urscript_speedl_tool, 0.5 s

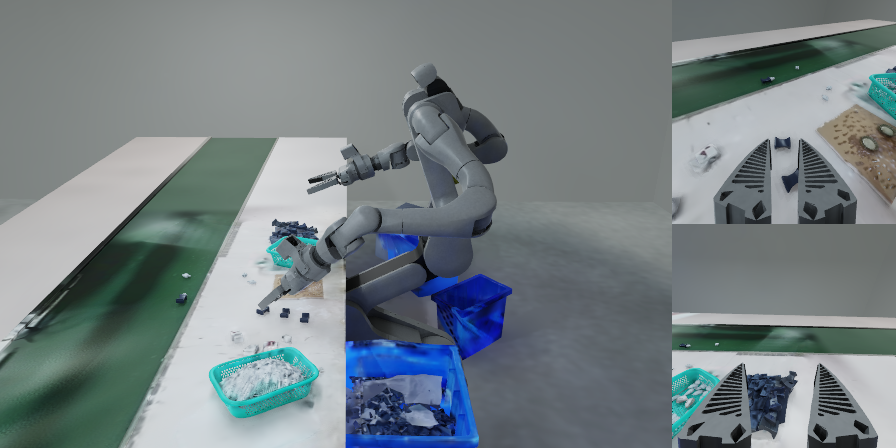R -93 634 2144, -94 35 0, 0 0 100, 119. L -182 772 1503, -60 71 37, 52 -1 85, 49. Base. Camera 815, 0 34 94, 100 0 0

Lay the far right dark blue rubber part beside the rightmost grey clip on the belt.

speedl(in_tool([0.000, 0.000, 0.000, 0.00, 0.00, 0.00]), a=5) # right
rq_move(2) # right
speedl(in_tool([-0.001, -0.001, 0.053, 0.00, 0.00, 0.00]), a=5) # left
rq_move(147) # left
set_base([0.000, 0.000, 0.000])
